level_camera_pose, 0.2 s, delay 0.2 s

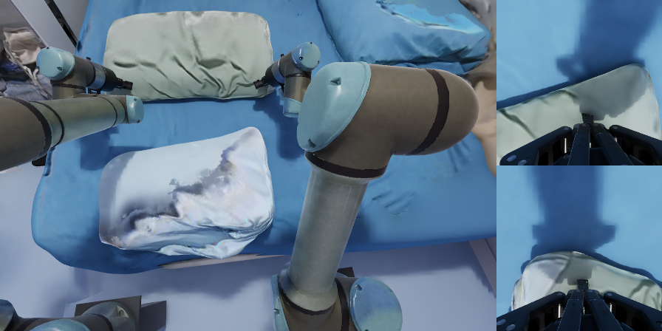R 97 692 701, -32 82 47, -83 -1 -55, 0. L -404 691 655, 13 81 57, -98 0 21, 0. Camera 759, 6 89 44, 100 -7 0
R524673425468582547417499445000 L399673414513581557402500521000

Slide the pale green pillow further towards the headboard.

R524673432470581550414500449000 L398673421509580559401500516000
